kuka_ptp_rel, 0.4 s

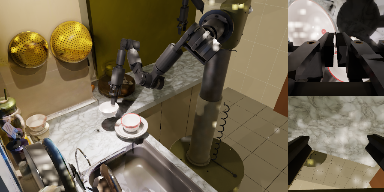R joints -39 54 77 -101 55 138 26, 466 -424 332, 2 0 -100, -1 -100 0, 78. L joints -122 -83 134 -86 -8 124 -43, 503 453 172, -5 43 -90, 9 -90 -43, 4. Torso joints 340. Base. Head 51 50. Camera -216 1301 963, 43 -71 -56, -86 -52 0

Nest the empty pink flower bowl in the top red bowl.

L: PTP_REL {A1 4.24, A2 -6.81, A3 -5.07, A4 -3.42, A5 3.70, A6 10.41, A7 -16.83}
L: GRIP(0.0)
